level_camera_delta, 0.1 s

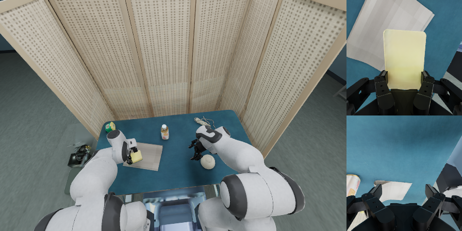R 102 953 430, -61 79 -6, 7 -3 -100, 85. L -339 950 393, 1 100 -1, 41 -1 -91, 57. Camera 1123, -2 77 64, 100 3 0

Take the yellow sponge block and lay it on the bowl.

R477484497503497512500 L545488505501504501460
